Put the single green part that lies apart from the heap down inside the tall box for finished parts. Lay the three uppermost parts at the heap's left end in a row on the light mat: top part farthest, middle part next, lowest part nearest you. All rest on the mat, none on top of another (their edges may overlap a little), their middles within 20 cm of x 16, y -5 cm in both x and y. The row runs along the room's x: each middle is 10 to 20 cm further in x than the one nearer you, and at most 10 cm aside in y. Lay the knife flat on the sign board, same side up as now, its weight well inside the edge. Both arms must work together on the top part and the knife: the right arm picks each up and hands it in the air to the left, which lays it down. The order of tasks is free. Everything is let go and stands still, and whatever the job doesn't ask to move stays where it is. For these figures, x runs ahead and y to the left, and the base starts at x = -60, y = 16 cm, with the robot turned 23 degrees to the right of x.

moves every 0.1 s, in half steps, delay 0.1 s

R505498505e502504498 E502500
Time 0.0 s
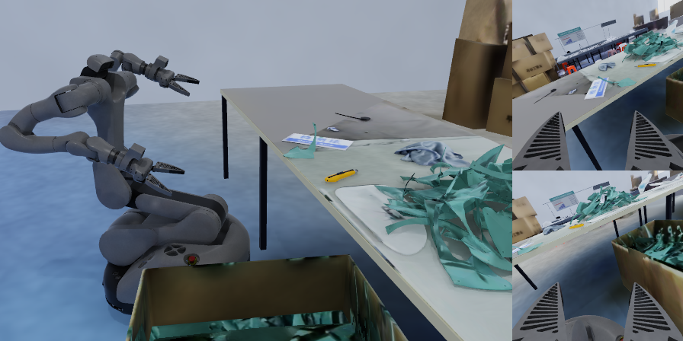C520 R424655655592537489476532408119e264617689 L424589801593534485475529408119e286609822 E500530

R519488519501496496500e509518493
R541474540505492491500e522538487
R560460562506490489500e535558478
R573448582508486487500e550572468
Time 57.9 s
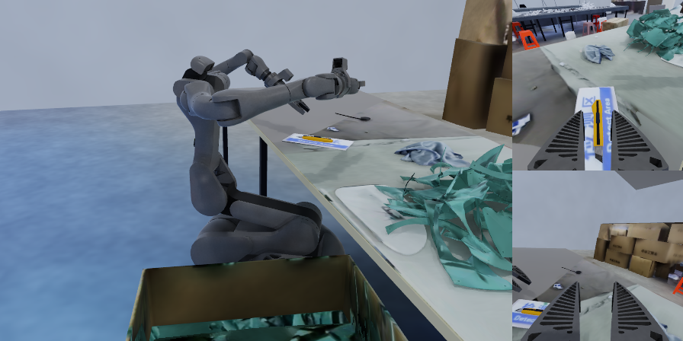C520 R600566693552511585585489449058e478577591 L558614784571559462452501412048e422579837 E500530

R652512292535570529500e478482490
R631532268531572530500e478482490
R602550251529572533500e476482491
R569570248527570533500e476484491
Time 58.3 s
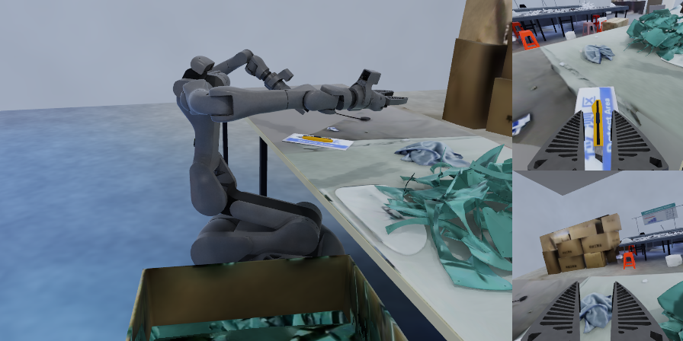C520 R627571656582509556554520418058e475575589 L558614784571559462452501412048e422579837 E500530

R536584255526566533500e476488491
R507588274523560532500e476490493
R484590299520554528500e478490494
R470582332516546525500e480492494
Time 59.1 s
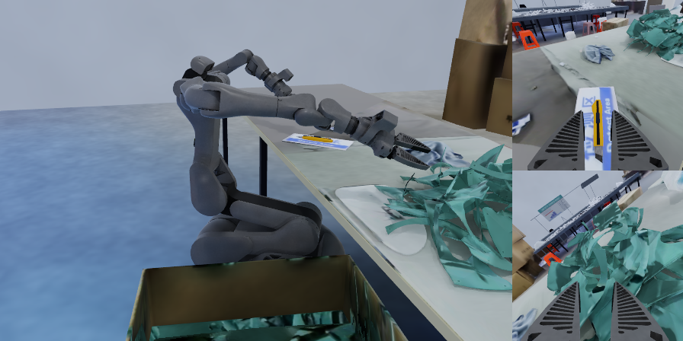C520 R630605579591540493471552420058e467571587 L558614784571559462452501412048e422579837 E500530

R496504491
R497504497
hold
hold
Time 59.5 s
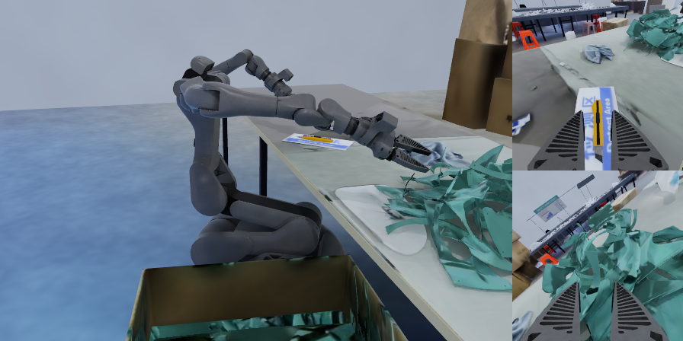C520 R629606577591541492469552420058e467571587 L558614784571559462452501412048e422579837 E500530

R520512498500500500484
R536518496500500500484
R530518498500500500493
R526516498
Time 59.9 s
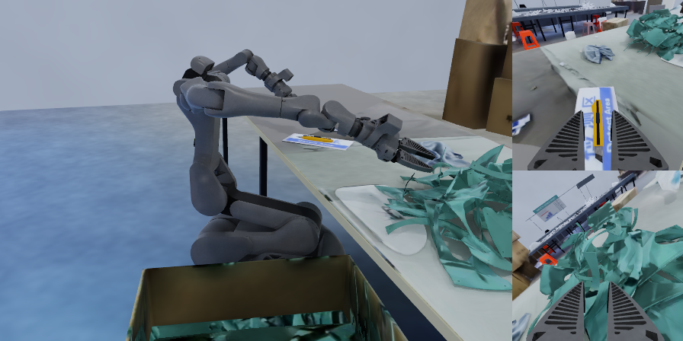C520 R633607576591541491469552420041e470571588 L558613784571559462452501412048e422579837 E500530

R526514498
R524512499
R518510500
R515510501
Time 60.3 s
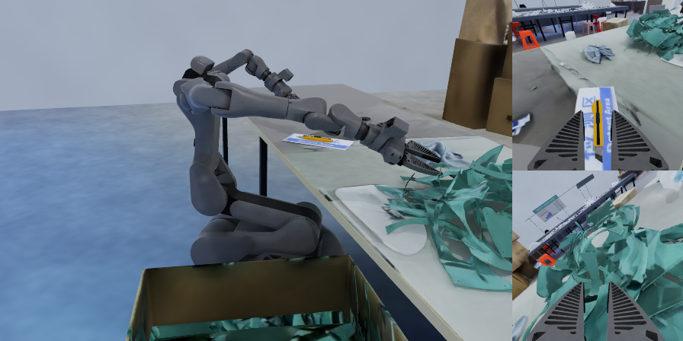C520 R637609575591541491469552420041e474571590 L558613784571559462452501412048e422579837 E500530

R512508499
R512506499
R512508499
R511508502
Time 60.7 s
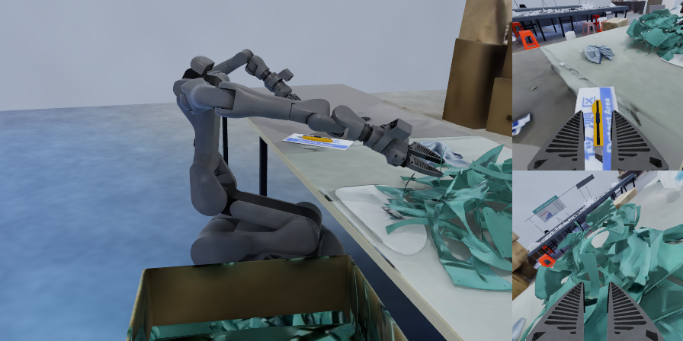C520 R640610575591540491469552420041e477572591 L558613784571559462452501412048e422579837 E500530

R511508502
R507506503
R503506503
R500504502
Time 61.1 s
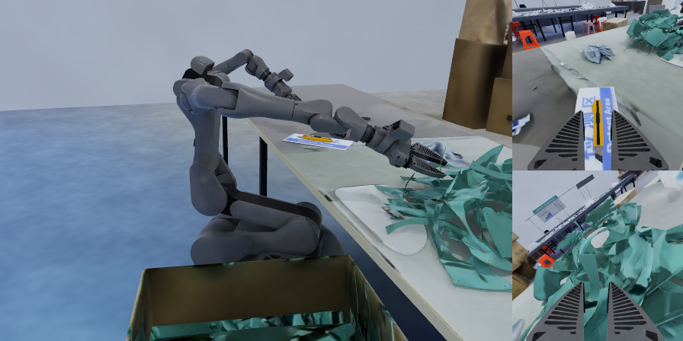C520 R641611575591540491469552420041e479572592 L558613784571559462452501412048e422579837 E500530

hold
hold
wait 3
R500500500500500500495
R500500500500500500495
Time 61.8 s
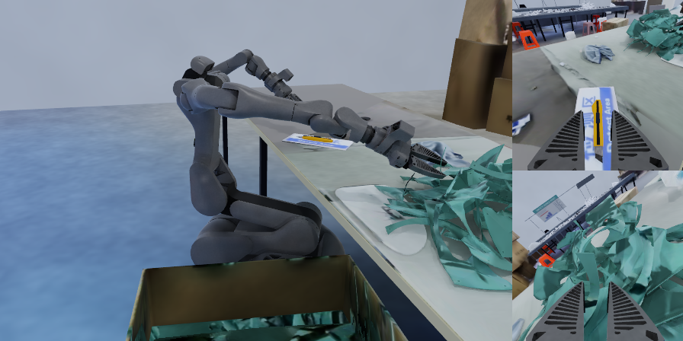C520 R642612575591541491469552420041e479572592 L558613784571559462452501412048e422579837 E500530

R500500500500500500490
R500500500500500500490
R500500502500500500490
R500500502500500500490
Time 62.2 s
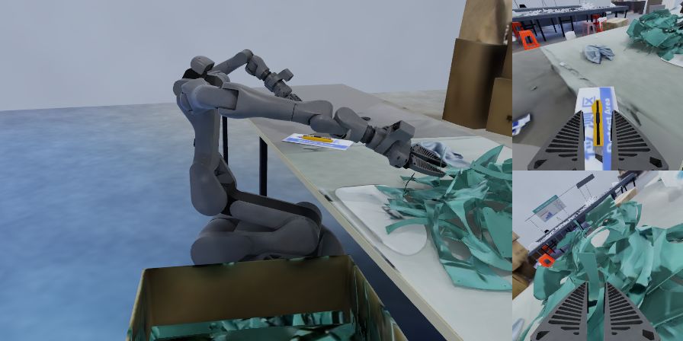C520 R642612575591541491469552420026e479572592 L558613784571559462452501412048e422579837 E500530

R500500500500500500490
R500500500500500500490
R500500500500500500491
R500500500500500500495
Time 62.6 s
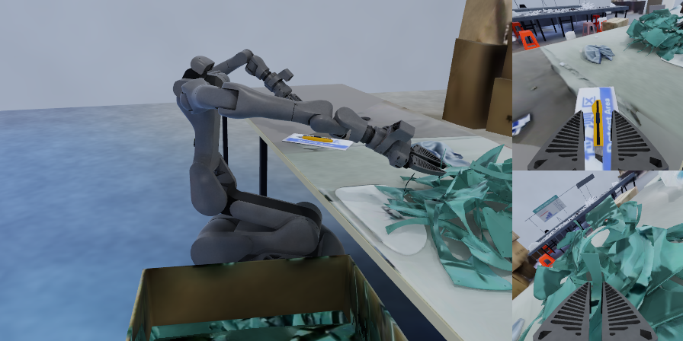C520 R642612575591541491469552420019e479572592 L558613784571559462452501412048e422579837 E500530

R500500500500500500495
R500500500500500500495
R500500500500500500505
R495470507
R490442512
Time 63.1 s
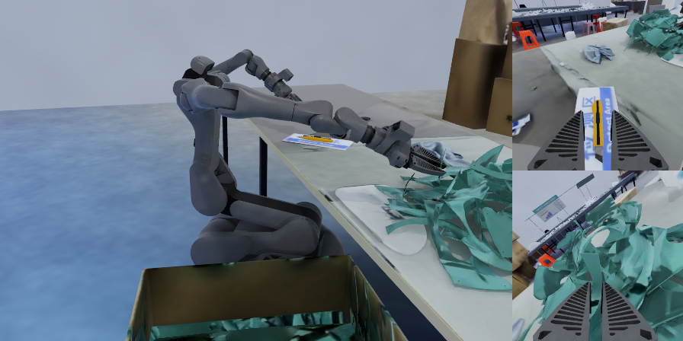C520 R642612575591541491469552420019e479572592 L558613784571559462452501412048e422579837 E500530

R484414530
R479408543
R475412563
R473420573
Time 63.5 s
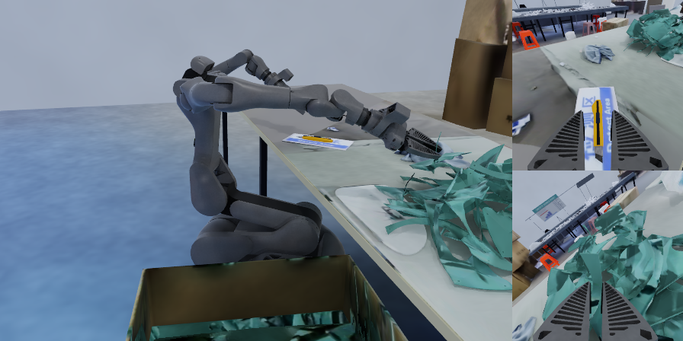C520 R638599583590542491469552420019e476567591 L558613784571559462452501412048e422579837 E500530

R472424580
R472424580
R483450546
R495474513
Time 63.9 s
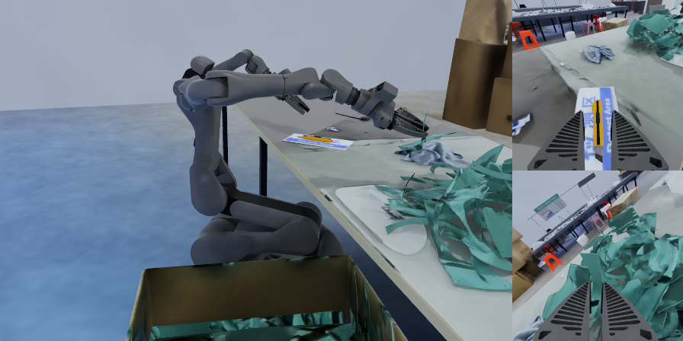C520 R633587598591542492469552420019e472563590 L558613784571559462452501412048e422579837 E500530

R499490496
R500492498
R500492498
R500492498
R500494498
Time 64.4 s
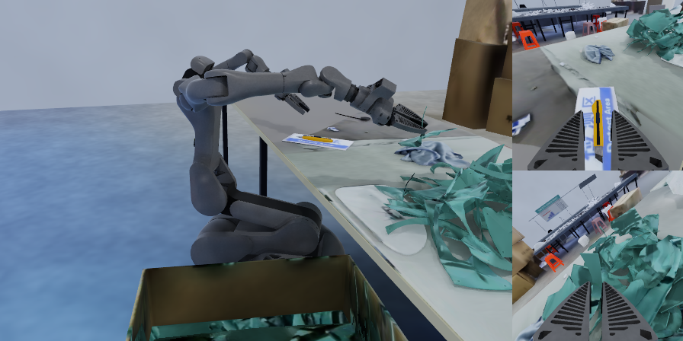C520 R632585599591541492469552420019e472562589 L558613784571559462452501412048e422579837 E500530

hold
hold
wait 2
R508484547493488497500e507490505
R517452666473458498500e529462520
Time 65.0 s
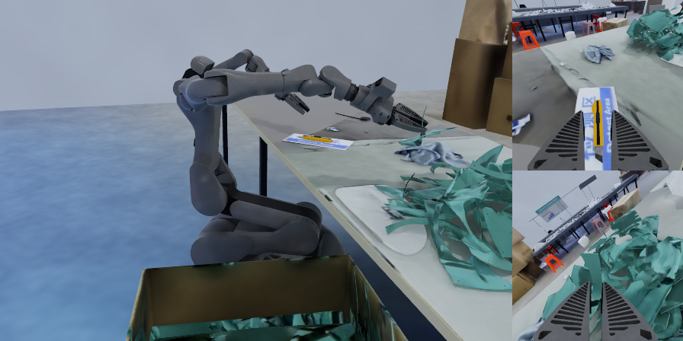C520 R632584599591541492469552420019e472562589 L558613784571559462452501412048e422579837 E500530

R505434802449424499500e554426542
R496456720463446500500e538444533
R462476733455442501500e538434543
R423504774434426506500e542412563
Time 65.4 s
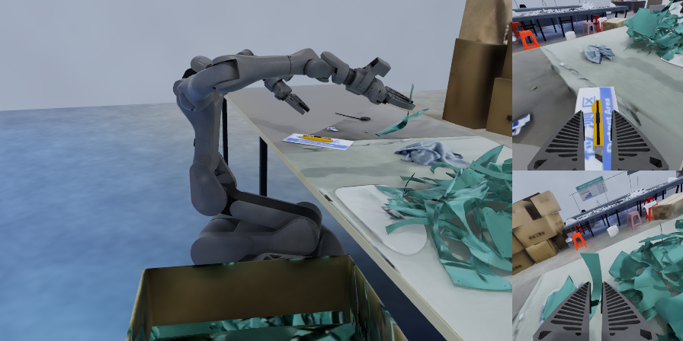C520 R633575643590541517505529404019e479551596 L558613784571559462452501412048e422579837 E500530

R398530761430426509500e540408571
R423532649452454506500e521438553
R465518557478482505500e509472525
R492508510492496502500
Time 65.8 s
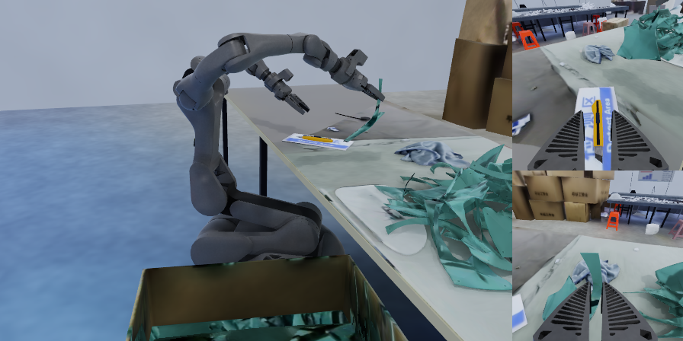C520 R618578683577554533542495410019e485537606 L558613784571559462452501412048e422579836 E500530

hold
hold
hold
hold
hold
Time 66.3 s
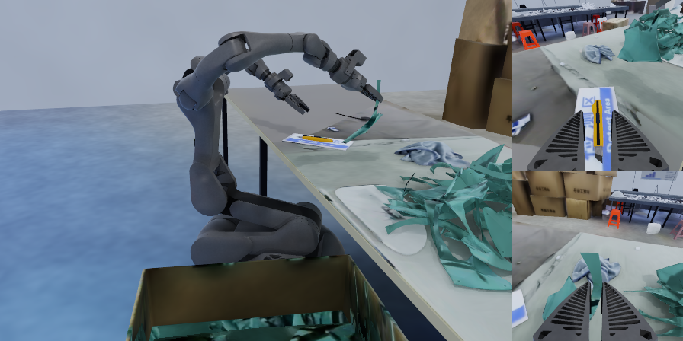C520 R617579684577555533543493410019e486537607 L558613784571559462452501412048e422579836 E500530

hold
hold
L502500498e500502500
L507496494496500499500e504510501
L516490488489502496500e509522502
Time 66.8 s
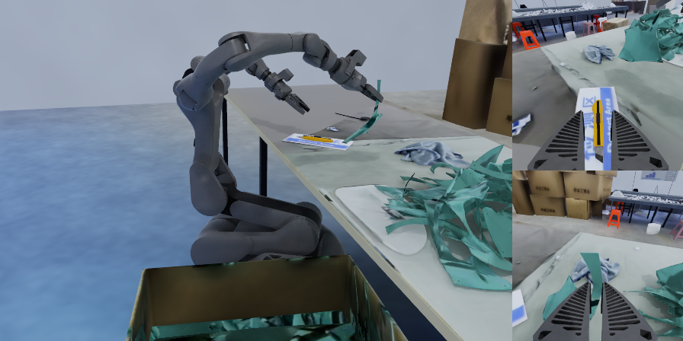C520 R617579684577555533543493410019e486537607 L558613784571559462453501412048e422580837 E500530

L525484484484502493500e513532503
L533476481481502490500e519542504
L540468477477502489500e528550504
L546462474473504489500e536556505
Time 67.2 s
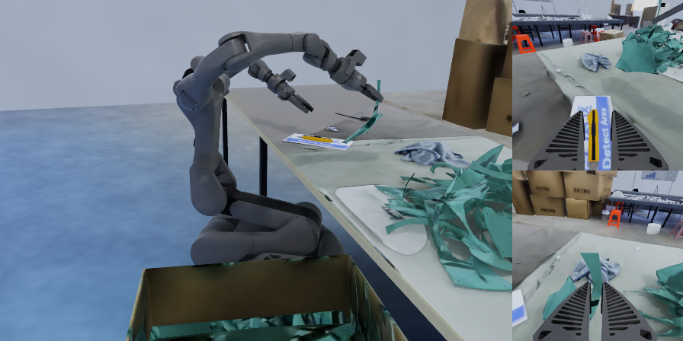C520 R617579684577555533543493410019e486537607 L563611780573551454451492413048e425586837 E500530

L553456468473506487500e546560505
L558452463470508484500e554564503
L561446458470510484500e559566500
L562442454470510484500e569566498
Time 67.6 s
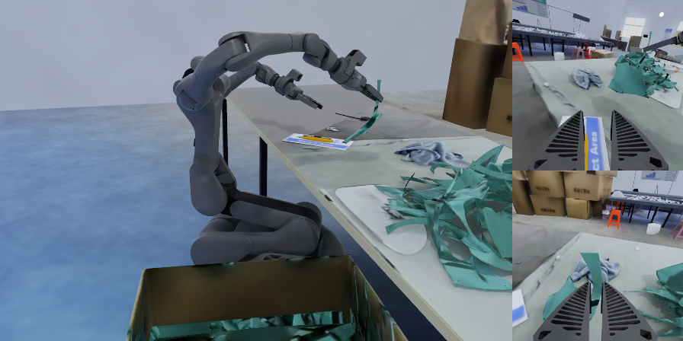C520 R617579684577555533543493410019e486537607 L573605773573535442446479419048e435598838 E500530

L564438447470512484500e578562494
L565434441470514484500e586558490
L564430435472514482500e592552489
L562428427475516481500e597542484
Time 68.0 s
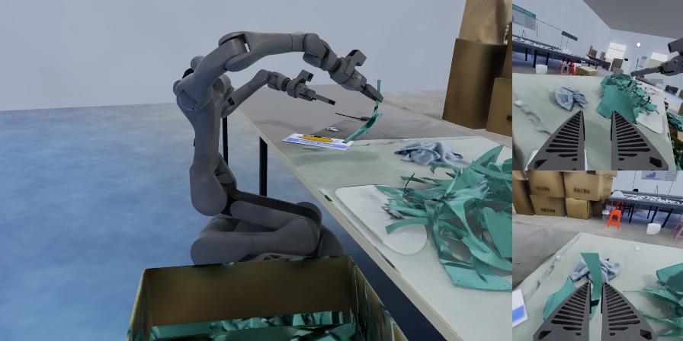C520 R617579684577555533543493410019e486537607 L586596761569515429436467430048e451610837 E500530

L559428422478518482500e605532482
L556426419480520484500e610522479
L553426413485520485500e610510477
L548426410488518484500e607500475
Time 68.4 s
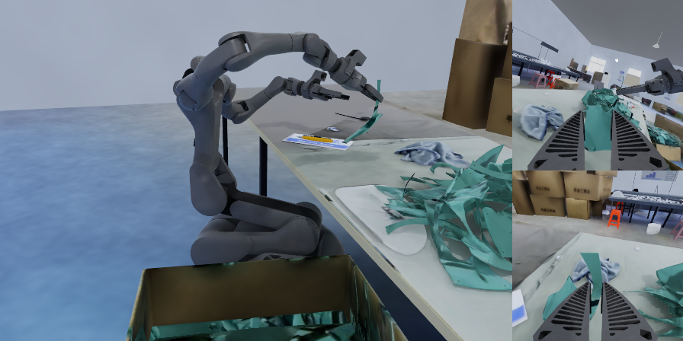C520 R617579684577555533543493410019e486537607 L596587746560499420426464444048e468616833 E500530

L542428409492518483500e603490474
L536432411496518482500e599482473
L531436414498516482500e592472472
L525440417501516484500e584466474
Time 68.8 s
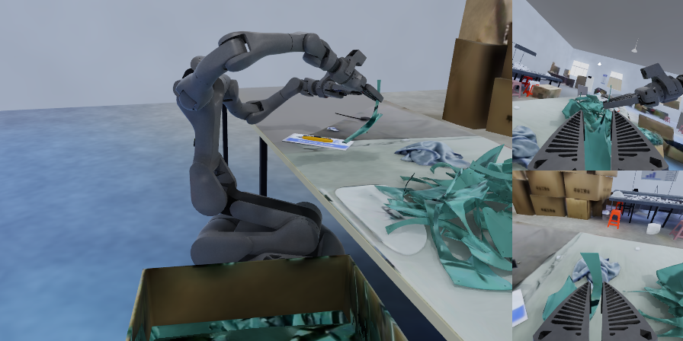C520 R617579684577555533543493410019e486537607 L604578725548490413416468457048e489615828 E500530

L522448422503514485500e579460475
L520450428505512485500e569456477
L517458435507510484500e561456479
L515462446507508486500e553456481
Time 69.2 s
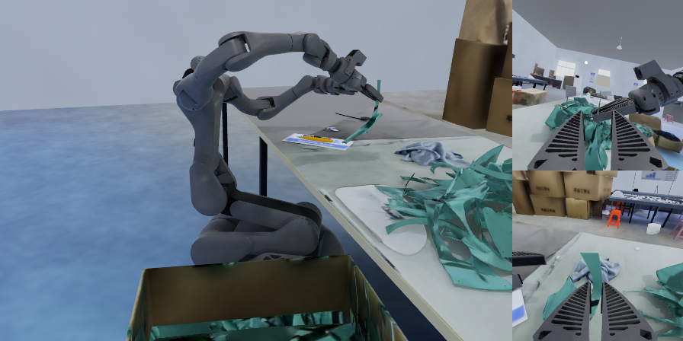C520 R617579684577555533543493410019e486537607 L608570706536489407408478467048e506607822 E500530

L513468454508506488500e543458483
L511474463508506488500e536460486
L510480469508504490500e530464487
L510482478507502492500e523470491
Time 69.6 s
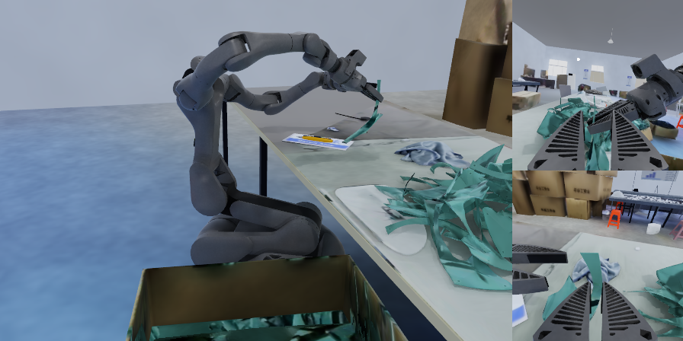C520 R617579684577555533543493410019e486537607 L610567696530492405405486471048e515600818 E500530

L505486485505502493500e515478493
L505492493e509486496
L503496497e504494499
hold
